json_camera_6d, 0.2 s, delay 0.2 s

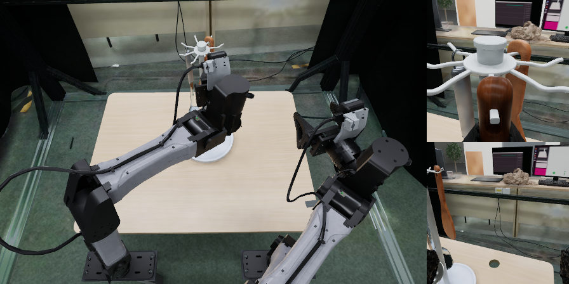R 234 -68 601, -33 -79 51, 95 -27 18, 93. L -14 -184 683, -25 -77 59, 97 -22 12, 18. Camera 861, -1 -53 -85
{"right": {"position": [0.234, -0.068, 0.601], "rotation": [-0.002, -0.542, -0.840, 0.945, -0.274, 0.175], "gripper": 0.093}, "left": {"position": [-0.014, -0.184, 0.683], "rotation": [-0.037, -0.600, -0.799, 0.967, -0.223, 0.123], "gripper": 0.018}}

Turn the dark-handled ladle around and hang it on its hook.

{"right": {"position": [0.234, -0.068, 0.601], "rotation": [-0.001, -0.542, -0.840, 0.945, -0.274, 0.176], "gripper": 0.094}, "left": {"position": [-0.020, -0.182, 0.679], "rotation": [-0.018, -0.580, -0.814, 0.967, -0.217, 0.132], "gripper": 0.000}}
